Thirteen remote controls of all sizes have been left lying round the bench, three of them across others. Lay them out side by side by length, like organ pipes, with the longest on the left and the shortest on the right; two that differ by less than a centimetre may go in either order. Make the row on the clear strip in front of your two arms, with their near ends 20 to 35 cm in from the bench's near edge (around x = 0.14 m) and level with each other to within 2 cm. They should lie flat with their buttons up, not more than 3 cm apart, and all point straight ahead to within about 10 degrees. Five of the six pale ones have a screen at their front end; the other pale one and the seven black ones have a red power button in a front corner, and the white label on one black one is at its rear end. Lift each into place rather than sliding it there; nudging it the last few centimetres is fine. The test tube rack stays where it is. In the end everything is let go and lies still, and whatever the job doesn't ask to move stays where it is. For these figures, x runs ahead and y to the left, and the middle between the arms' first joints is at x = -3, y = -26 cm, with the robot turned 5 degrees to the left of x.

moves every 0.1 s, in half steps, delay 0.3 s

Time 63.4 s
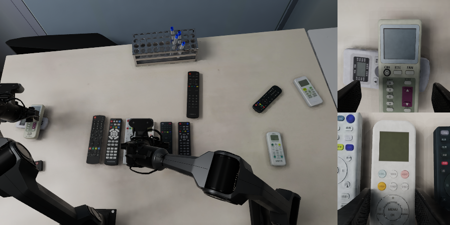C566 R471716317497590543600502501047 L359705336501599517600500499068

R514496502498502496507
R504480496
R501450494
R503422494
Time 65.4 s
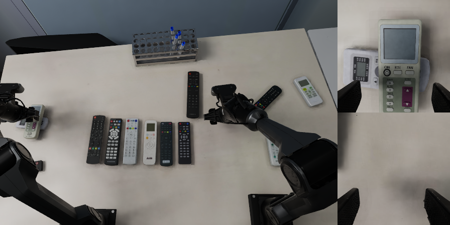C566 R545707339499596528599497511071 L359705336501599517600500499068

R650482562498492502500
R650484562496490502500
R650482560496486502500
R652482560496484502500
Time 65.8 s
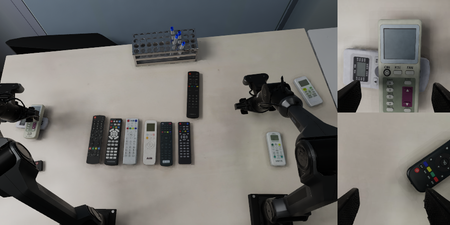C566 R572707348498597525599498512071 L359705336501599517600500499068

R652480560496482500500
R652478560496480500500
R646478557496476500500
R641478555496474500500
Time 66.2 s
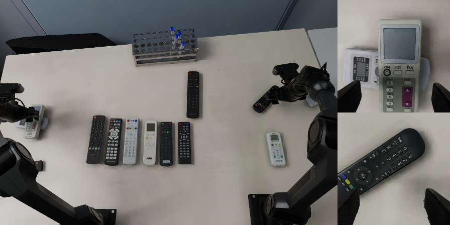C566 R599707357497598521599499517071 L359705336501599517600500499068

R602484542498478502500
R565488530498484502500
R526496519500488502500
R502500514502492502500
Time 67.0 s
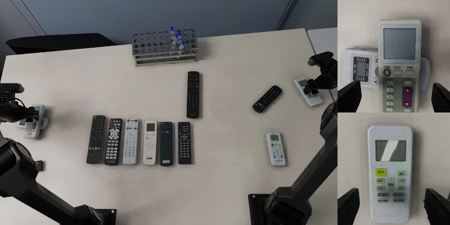C566 R631710367495599514595500532071 L359705336501599517600500499068

R493480511
R494480513
R495480511
R497482510
R499482508
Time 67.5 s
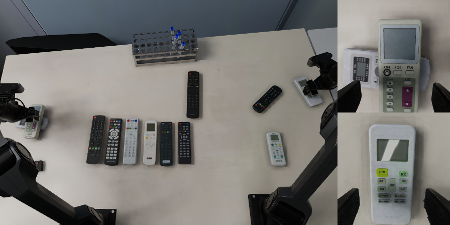C566 R631711367495599514594501533071 L359705336501599517600500499068

R499488508
R499492506
R498496502
R498500500
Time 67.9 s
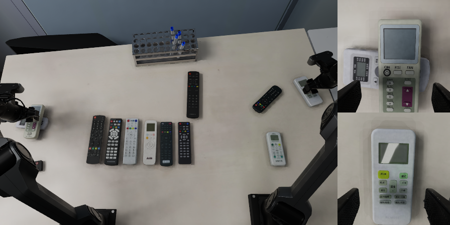C566 R631709368494599515594500533071 L359705336501599517600500499068

hold
hold
hold
R492530501496500502500 L504522502
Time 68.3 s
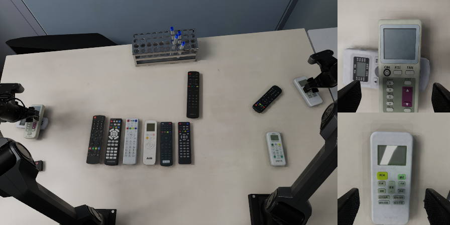C566 R631708369495599516594500533071 L359705336501599517600500499068

R488558503494498503500 L509542507498500500500
R490572503 L509558505
R492582503 L512566501
R494568499 L512554499
R496550498 L510536499
R498534496498500502467 L508520499498502498466
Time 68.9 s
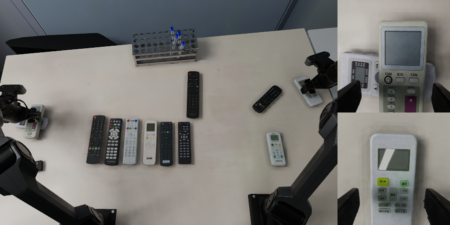C566 R630713369494599515594500534071 L359710337499599517600501500068

R500524496498502500467 L508512499498504498466
R499520494498502502480 L510510499498504498480
R499522494498502502485 L508508499498504500487
R499522494498500502485 L508508499498502498487
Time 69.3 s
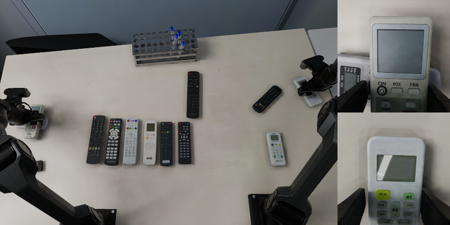C566 R629718370494599515594501535056 L359714337500599516600500500052

R499522494498502502485 L508508499498502498487
R505504495500502500490 L506498497
R508486497 L502486496500500500490
R507460495 L506468497
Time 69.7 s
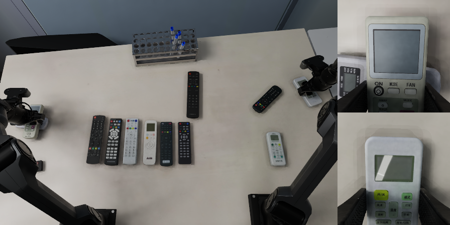C566 R629718370494599515594500535054 L359715337500599516600500500049

R503436492500504500490 L512450497
R485426474500510500490 L548446506
R470424460502514498490 L579446515
R449448440500518498490 L620460526
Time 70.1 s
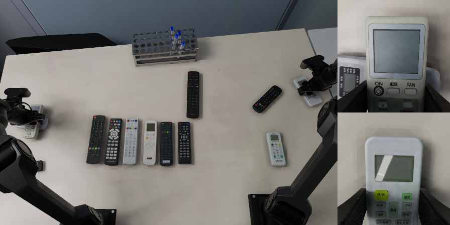C566 R629717370494599515594501535054 L360714337500599516600500499049

R436474430500522498490 L645476531
R428488429502522498490 L655484534
R428492427502522496490 L655484536504498502490
R432492430502522496490 L653482536
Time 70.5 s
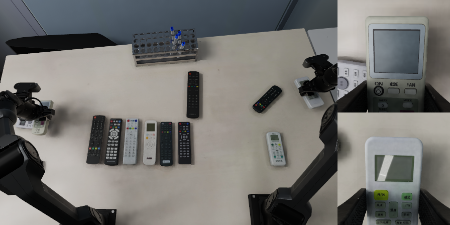C566 R623708362494599515596502527054 L374709340502599515600499498049

R432490430502522496490 L653480536506500503490
R432492430502520496490 L653480536
R432492428502518496490 L653482536506500503490
R430492427502516496490 L653482536
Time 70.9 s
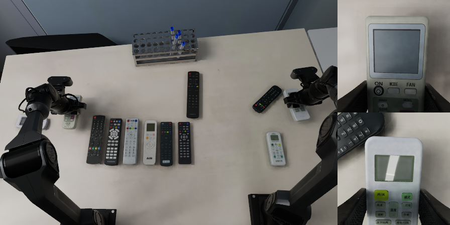C566 R609708349495599515599503515054 L402709345502599514600498497049

R430492427502514496490 L654480540506498503490
R430494427502512496490 L654482542
R430494427502512496490 L655486538
R430494427502508496490 L655488534
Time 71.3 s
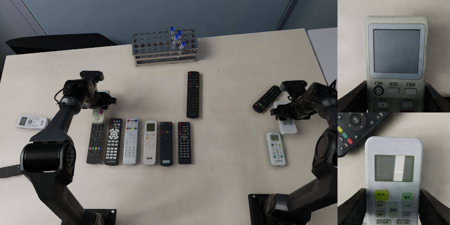C566 R596708336497599515600502505054 L429708350502599514600499495049

R430494429502506496490 L653486534502494500490
R432500430 L649490534502492500490
R433506432502500498490 L645492533502488500490
R450522448 L610510527500488502490
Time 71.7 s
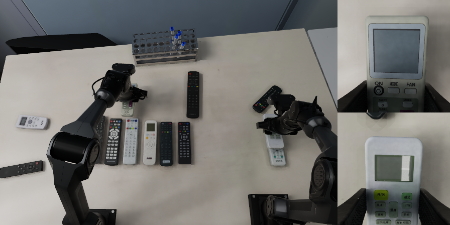C566 R583707323499599515600501499054 L456708357501599516600500494049

R466534466502496498490 L576524519500490502490
R486546486 L533536512502492504490
R496550500 L505540509502494504490
R502546504 L495530509504496502490
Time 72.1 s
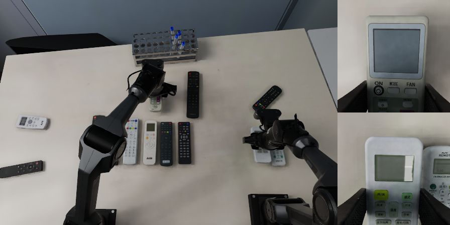C566 R572710312499599514600501499054 L481711362501599516600499497049

R504536504 L493520511506496501490
R504520502 L493508511506496501490
R504510500 L491498511504496500490
R502506500 L491496509
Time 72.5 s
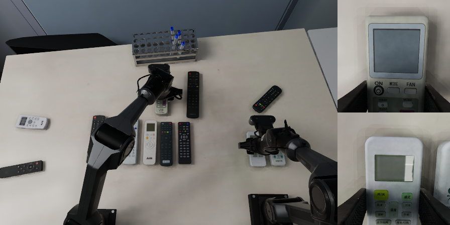C566 R570717311499599516600501499054 L484718362500599514600500498049

R502506500 L491496507
R502506500 L491496507
R504506500 L491496507
R504506500 L493496505
R502506500 L493498505
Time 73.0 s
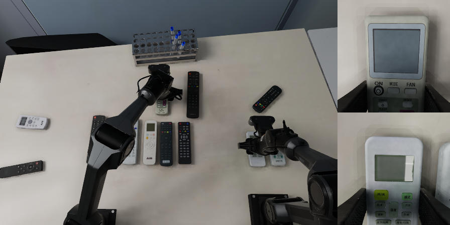C566 R571718311499599516600501499054 L484719362500599515600500499049

R502506500 L495498505
R502506500 L496498504
R502506500 L496498504
R502506500 L498498502
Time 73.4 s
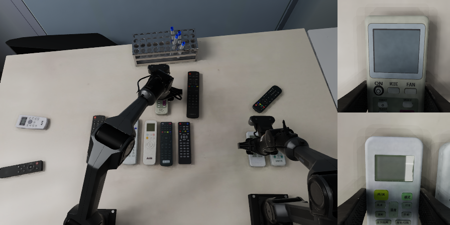C566 R571718311499599517600501499054 L484719362500599515600500500049

R502506500
R502506500
R502506500
R502506500
R502506500500498498514 L500498500502500500514
R502504498500498498511 L500496500502500500513
R502496498500498498507 L500488500500500500509
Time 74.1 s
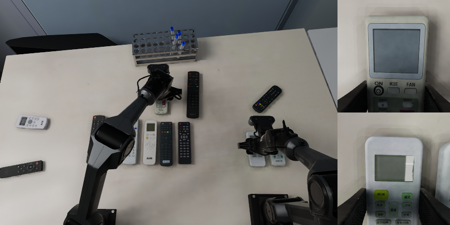C566 R571718311499599517600501499054 L483719363499599516600501500049

R502482498 L502480496
R500454498 L504454496
R500428498 L505428495
R503422508496486500500 L517420494502502498500
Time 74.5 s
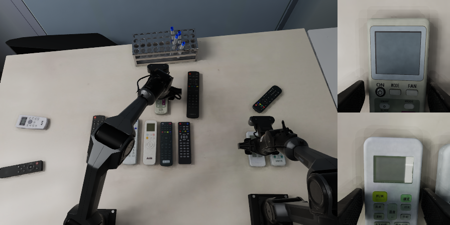C566 R571719311500598517600500500064 L483719363499599516600501500061

R504426517492472499500 L529424491506502499500
R510450535486444498500 L545450493508504499500
R512468550482424498500 L559472491510506499500
R515484560479406493500 L565484492512504499500
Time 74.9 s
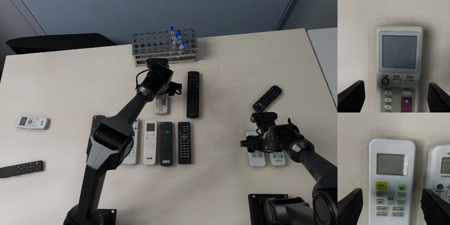C566 R571710312500599516600499505064 L483710364499598517600501501061

R517490562477398489500 L565494492512504499500
R519490563478394485500 L567498496512504499506
R521490563480392484500 L566500500512504497506
R525490563482390480500 L566500500512502497500
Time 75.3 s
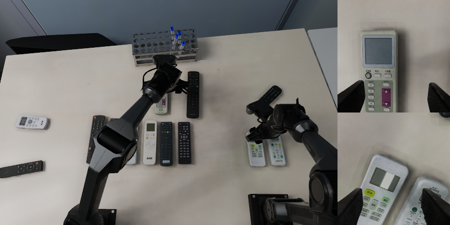C566 R573706321498600507589498545064 L491705364499597524600501498061

R525490563485390476500 L566500500514502498500
R525488563489390475500 L569500498514502498500
R523488565491390473500 L569500498514504498500
R524488567497388471500 L567500498512504499500
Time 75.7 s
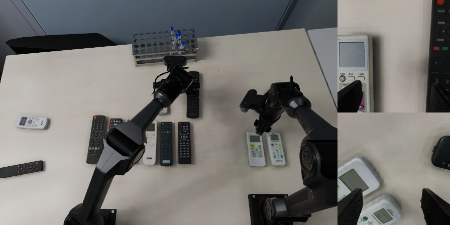C566 R577706333506600499548498588064 L500704364500595530600501497066

R524488571501388472500 L563500497512502499500
R524488573507390473500 L549506496508502499500
R521486577511394475500 L533512492504500500500
R515492562512424483500 L519520492
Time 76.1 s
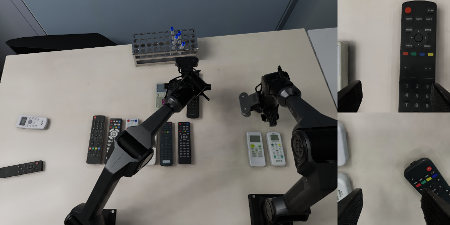C566 R580706343520598503488500599064 L510704365501592538600500496066

R513500542511456489500 L511526493
R512510520505480495500 L507518493
R509518505500490496500 L509512493
R508512499 L509510491
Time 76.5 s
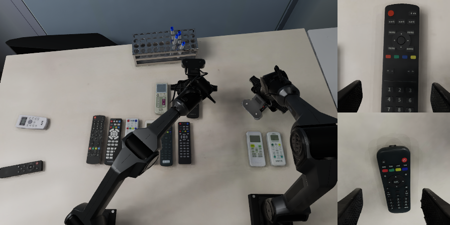C566 R582706354524595521439498579064 L514706366501591541600501496066

R508504497 L509508491
R508498497 L509508491
R508496497 L509508491
R506496497 L507506493
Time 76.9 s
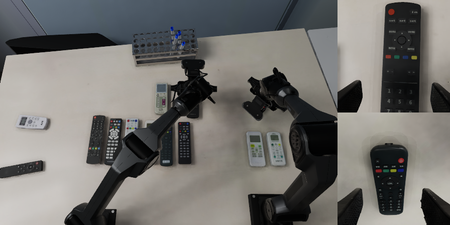C566 R582709356524594524434498575064 L514707366501591541600500496066

R504496498 L505504495
R502496498 L502504498
R502498498
hold
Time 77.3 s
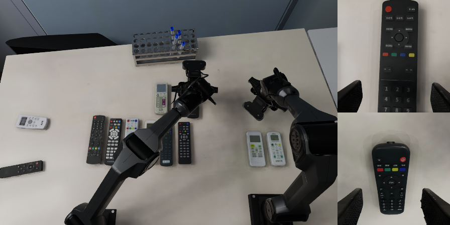C566 R583709356524594524434498575064 L515708365501591541600501496066

hold
hold
hold
R506524501498498500500 L499514512
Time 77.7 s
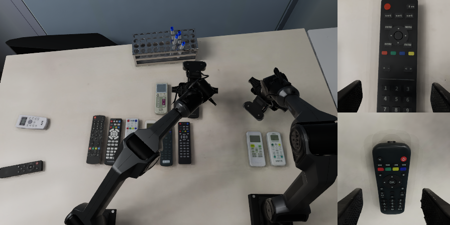C566 R583709356524594524434498575064 L515708365501591541600501496066

R510550501496496500500 L497532524502500498500
R512566501494494499500 L497546526
R507572505496494500500 L497552522
R503554506 L496540518
R499538506 L492528513
R500522504502500500462 L493514509502498500466
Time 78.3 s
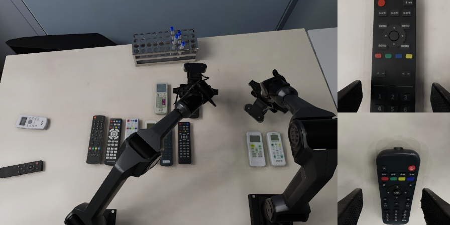C566 R585715356525594522432501574064 L516714366502591541600500494066

R498514502502500500462 L491506507500498500466
R498512498500500502477 L491502505500498500480
R498512498498500502485 L493502505500498500486
R496512498498500502485 L493502505500498500486
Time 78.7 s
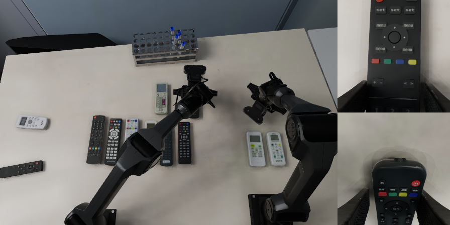C566 R586719357525594522431501572046 L517718368502591542600500494050

R496512498500502502485 L491502505500498500486
R498496502 L496496500
R497480506504500502490 L498490496498500502490
R496452504504504502490 L493464493
R494422501504510502490 L489438493
R481408492504530500490 L458428479500506502490
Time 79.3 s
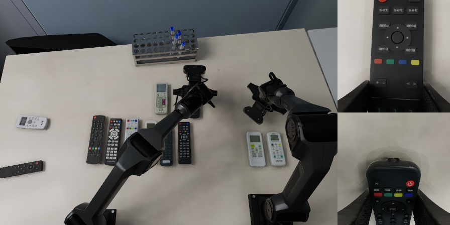C566 R586719357525594523431501572042 L516718368502591542600500495048

R466406482502544500490 L429420470502508498490
R447432468504568500490 L396434460504512496490
R438454459504584500490 L376456457507514495490
R435470452504594500490 L365472452506516497490
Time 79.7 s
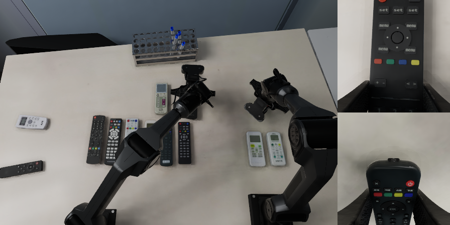C566 R585712355526594520437501578042 L512714365500592539600503494048

R435474452504598498490 L361480450506516497490
R437482450502598500490 L363478450506514497490
R434488446502598500490 L365478450508512497490
R430490445509596505490 L367478450506508497490
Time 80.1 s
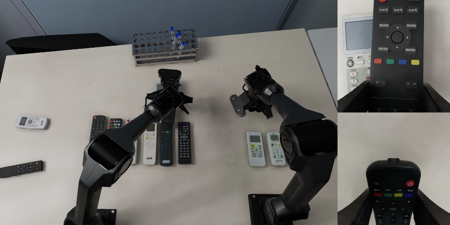C566 R575706349532594507476500597042 L490710356502593538599502489048

R428490445517596508490 L367480448506506497490
R426490447519594512490 L365482448506502497490
R426488445516592516490 L365484448506500497490
R426486443512590518490 L363484448506498497490
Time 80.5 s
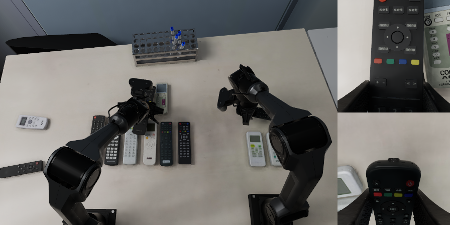C566 R565706340532594493529498596042 L465709346504592538599502484048

R426484443508590519490 L363484448506494497490
R426484443502588520490 L363484448508492499490
R424484441498588520490 L361486450508490499490
R424494441490584517490 L365490452508488501490
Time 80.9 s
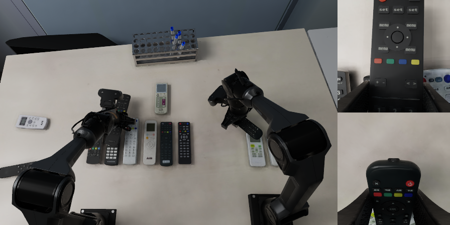C566 R554706332520597488572494569042 L441709336505593538599501486048

R426502443484582512490 L367496452506486501490
R441520455479564504490 L400512462504488500490
R456536465476546497490 L431528472504492498490
R475550475477526493490 L469542486
